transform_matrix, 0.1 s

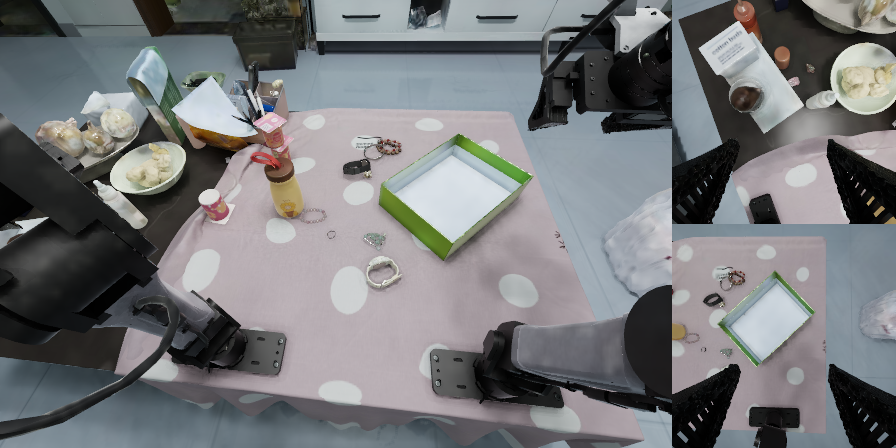R 275 -269 304, 46 2 -89, 1 -100 -2, 94. L 153 521 219, 15 41 -90, 93 -36 -1, 94. Camera -83 0 551, 56 10 -82, 11 -99 -5
right matrix: 0.887 0.007 0.461 0.275 -0.005 -1.000 0.025 -0.269 0.461 -0.024 -0.887 0.304; gripper: 0.094
left matrix: 0.328 0.933 0.148 0.153 0.837 -0.359 0.414 0.521 0.439 -0.012 -0.898 0.219; gripper: 0.094

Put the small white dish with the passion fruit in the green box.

left matrix: 0.025 1.000 0.009 0.126 0.874 -0.026 0.485 0.591 0.485 -0.005 -0.875 0.208
